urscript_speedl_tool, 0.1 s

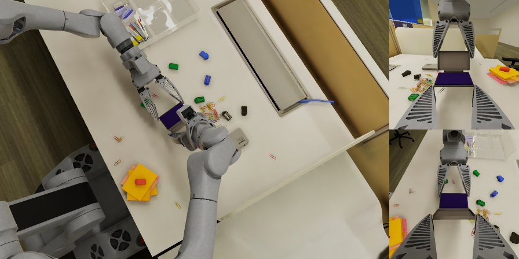R -28 1212 314, -28 88 38, 80 -1 61, 105. L -84 1270 387, 56 38 -74, -80 -1 -60, 94. Camera 1330, 0 97 24, 100 0 0

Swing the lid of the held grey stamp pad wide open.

speedl(in_tool([-0.005, 0.001, -0.003, 0.00, 0.00, 0.00]), a=5) # right
rq_move(44) # right
speedl(in_tool([-0.003, 0.001, -0.003, 0.00, 0.00, 0.00]), a=5) # left
rq_move(76) # left
